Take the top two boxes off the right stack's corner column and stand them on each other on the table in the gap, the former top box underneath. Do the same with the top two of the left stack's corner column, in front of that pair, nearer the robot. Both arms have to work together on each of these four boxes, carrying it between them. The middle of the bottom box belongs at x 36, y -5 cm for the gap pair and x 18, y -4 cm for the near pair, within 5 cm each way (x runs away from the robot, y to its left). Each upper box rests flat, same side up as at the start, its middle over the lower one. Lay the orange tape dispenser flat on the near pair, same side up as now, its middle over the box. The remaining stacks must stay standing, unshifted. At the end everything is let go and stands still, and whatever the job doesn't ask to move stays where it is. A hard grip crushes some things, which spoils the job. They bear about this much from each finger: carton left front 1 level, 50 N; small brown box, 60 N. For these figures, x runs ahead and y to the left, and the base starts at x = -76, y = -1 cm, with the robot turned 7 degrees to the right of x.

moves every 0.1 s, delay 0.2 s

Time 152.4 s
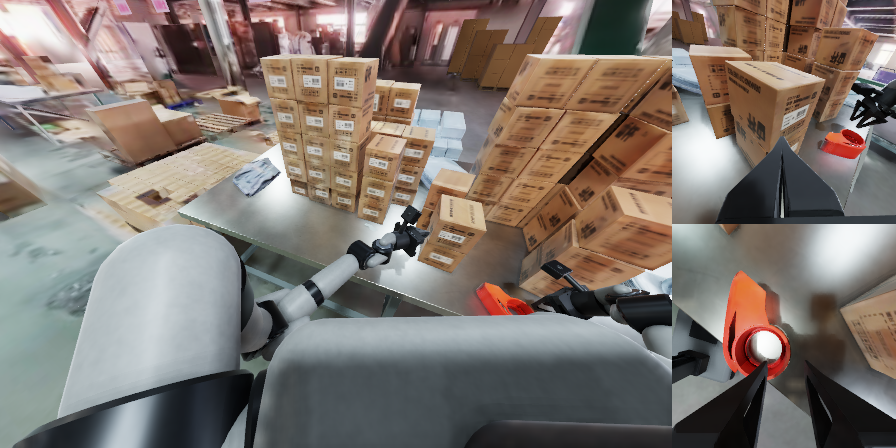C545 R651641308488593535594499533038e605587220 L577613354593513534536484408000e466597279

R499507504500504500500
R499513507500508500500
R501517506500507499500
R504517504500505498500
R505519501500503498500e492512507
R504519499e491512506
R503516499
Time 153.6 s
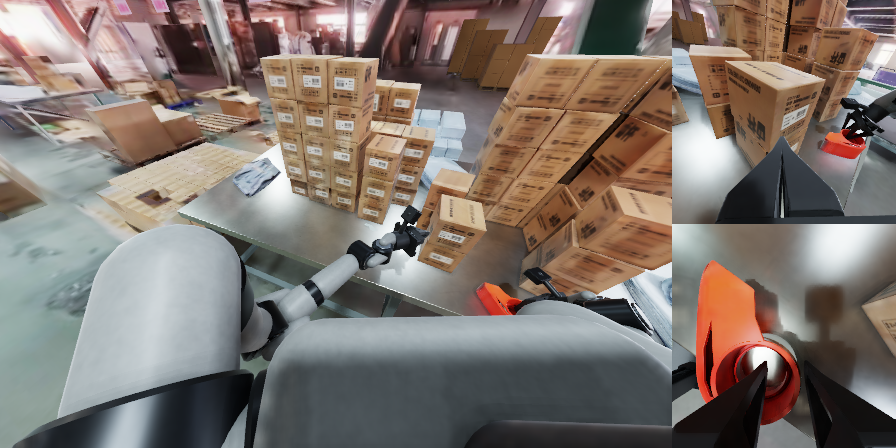C545 R649654311489593536597502525038e602593224 L577613354593513534536484408000e466597279

R505501499
R505500499
R503501499
R502500500
hold
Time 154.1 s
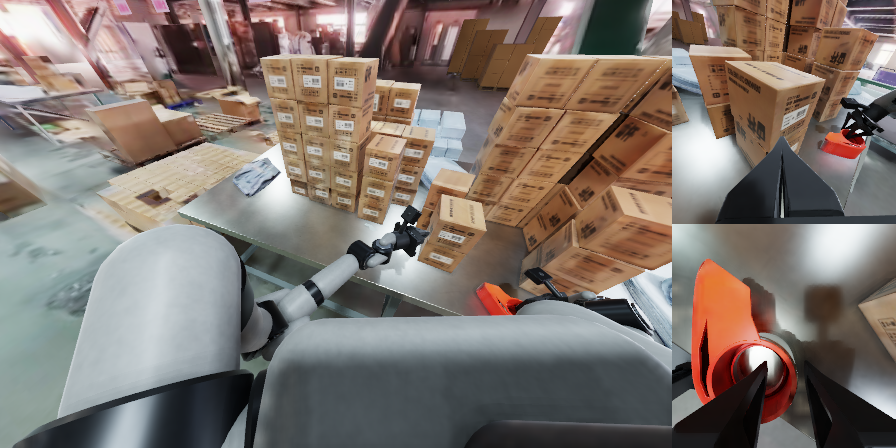C545 R650654311491593536597500525038e602593224 L577613354593513534536484408000e466597279

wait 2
R501501499500500500492
R501501499500500500492
R500501500500500500485
R500501500500500500485
R500500500500500500485
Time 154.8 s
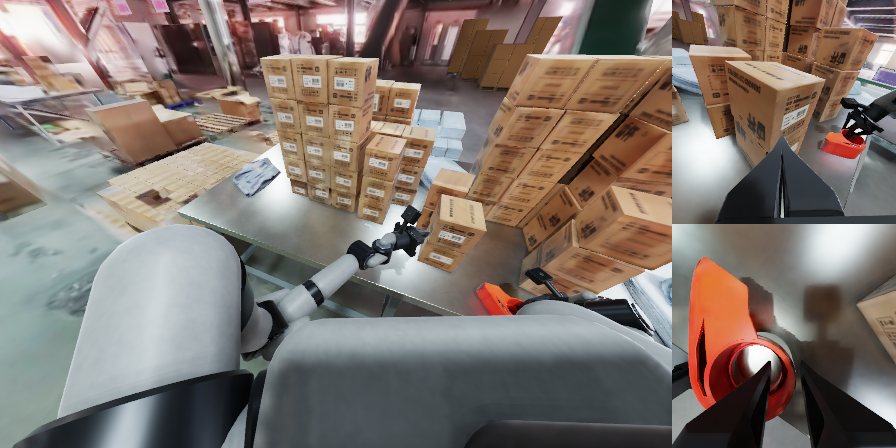C545 R650654311491593536597500524026e602593224 L577613354593513534536484408000e466597279

R500500500500500500488
R499501500500500500490
R499501500500500500491
R500501500500500500495
R500501500500500500495
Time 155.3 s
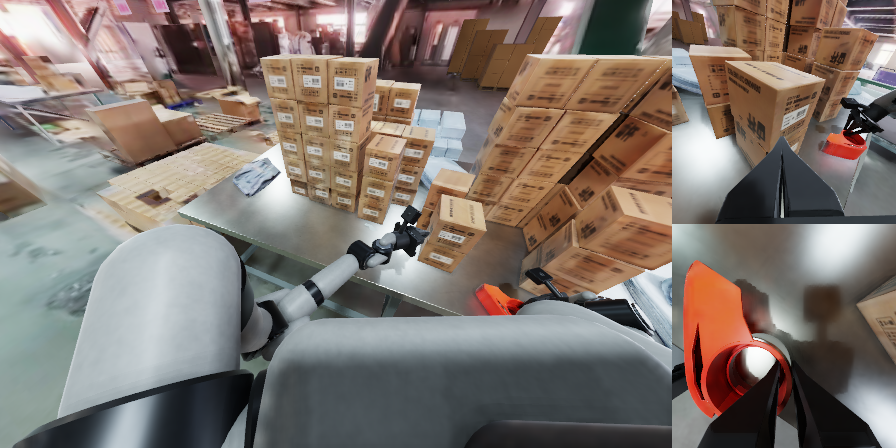C545 R650654311491593536597500524013e602593224 L577613354593513534536484408000e466597279

R500494500500500500495
R500488500
R499476501
R498469500
R498474501
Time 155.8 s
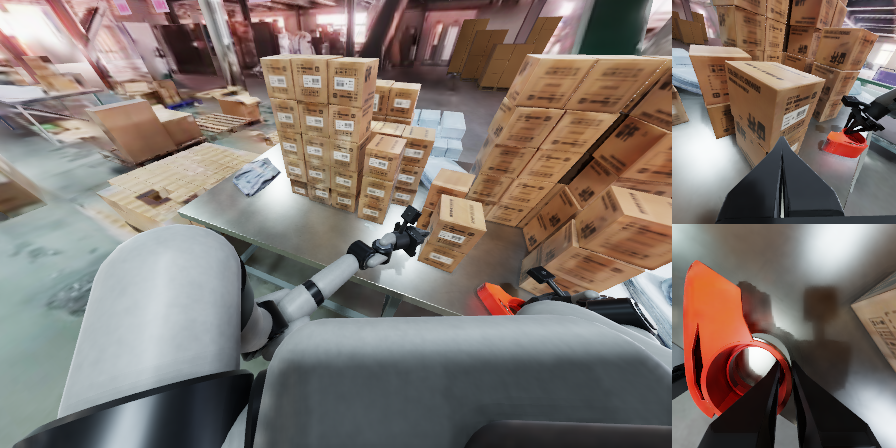C545 R651650311492593537597499524013e602592223 L577613354593513534536484408000e466597279

R496484500
R494495499e497503501
R496498499e497504502
R497500501
R496499502
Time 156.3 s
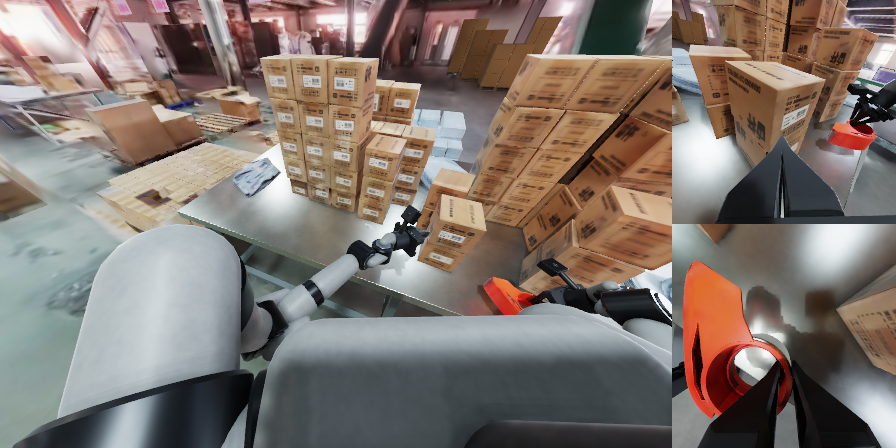C545 R651642310493593536597498524013e603591222 L577613354593513534536484408000e466597279

R497499502
R496499502
R497499502
R498500501
hold
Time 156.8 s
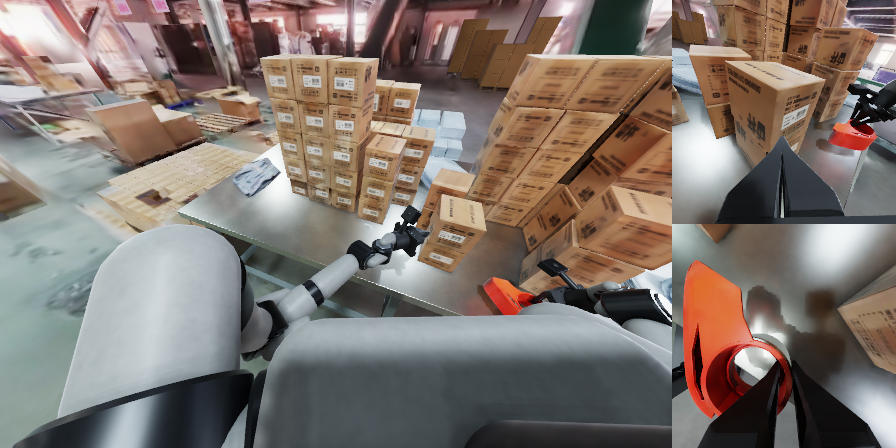C545 R650642311492593536597499525013e602591223 L577613354593513534536484408000e466597279

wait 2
R498492502500499500490
R496483503500497500490
R492461506500494499490
R489446508499491499490
R485439511499489499490
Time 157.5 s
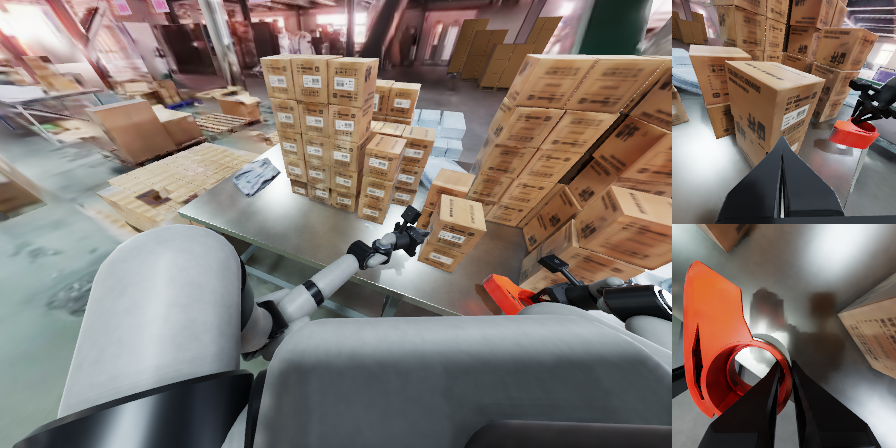C545 R648634312490593536596500528013e604589223 L577613354593513534536484408000e466597279

R484439511499488499490
R483441512499489500490
R483443513499490500490
R482449520500491500490
R482452527501492499490e525464520
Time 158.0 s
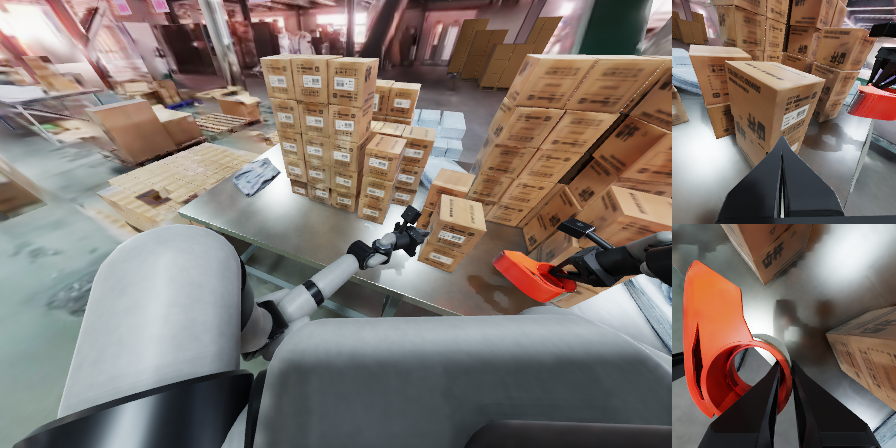C545 R641604317483593533590501544013e613578227 L577613354593513534536484408000e466597279

R480462534500495499490e525462527
R483471538
R481482546
R481483553500502498490
R481488560501504498490
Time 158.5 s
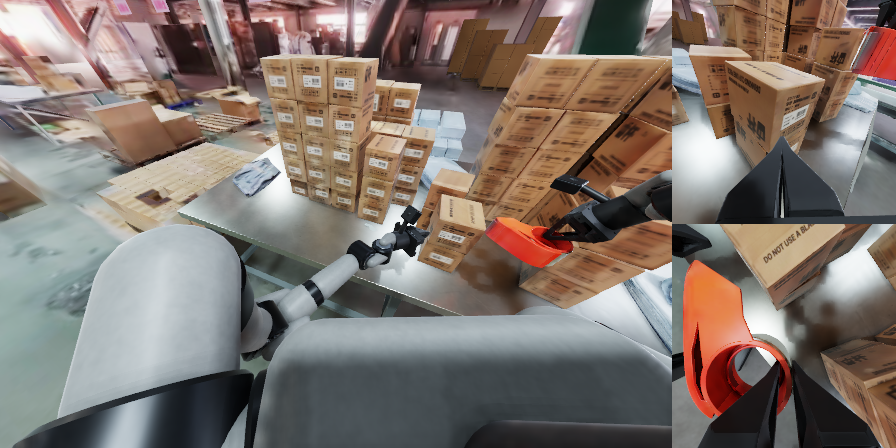C545 R630587333480593532586501550013e622563240 L577613354593513534536484408000e466597279

R481490564502505497490
R484490560503506497490
R486486560504507497490e494454550
R488490550505505498490e491470540
R488496540504504498490e489485532
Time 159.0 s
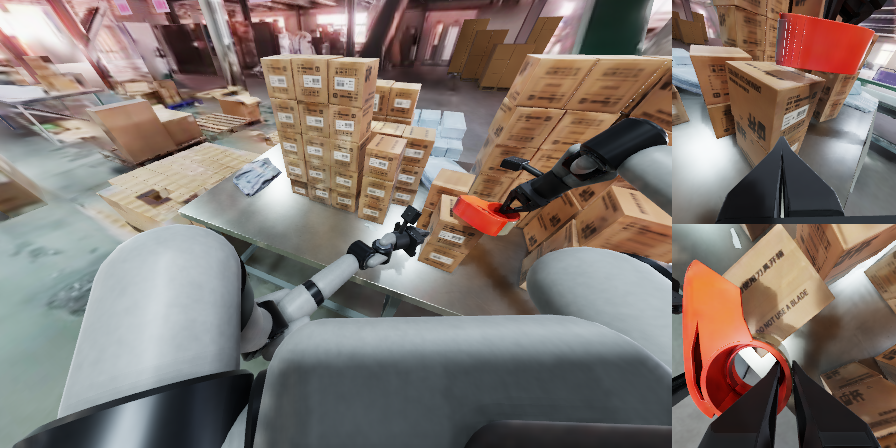C545 R620589358483594530590502544013e626548262 L577613354593513534536484408000e466597279

R492498526505501499490
R500504512504501499490
R506513503
R504519500
R504512501
